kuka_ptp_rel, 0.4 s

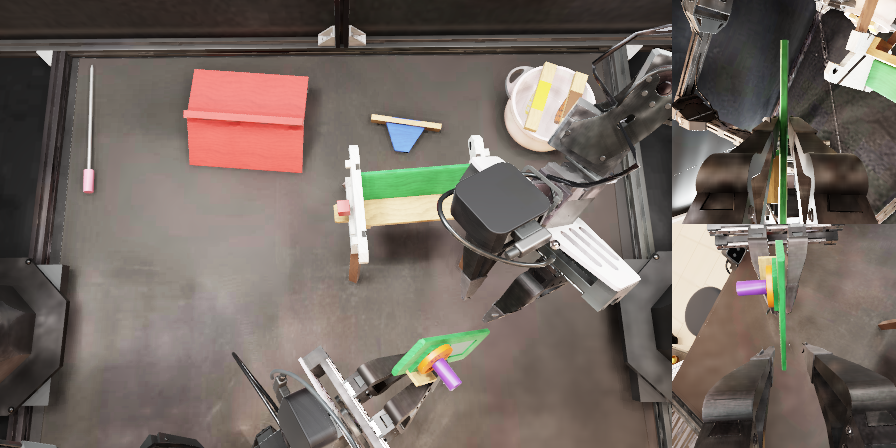R joints -30 -10 20 46 80 -65, 25 -126 255, -61 39 -69, 76 53 -38, 21. L joints -23 27 16 -65 -67 21, -30 -88 203, 58 -82 3, 76 52 -38, 5. Camera 4 -1 705, 20 1 -98, -1 -100 -1

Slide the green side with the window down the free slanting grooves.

R: PTP_REL {A1 2.79, A2 0.64, A3 2.03, A4 0.69, A5 -3.76, A6 -0.16}
R: GRIP(19.9)
L: PTP_REL {A1 0.00, A2 0.00, A3 0.00, A4 0.00, A5 -0.01, A6 -0.06}
L: GRIP(0.0)
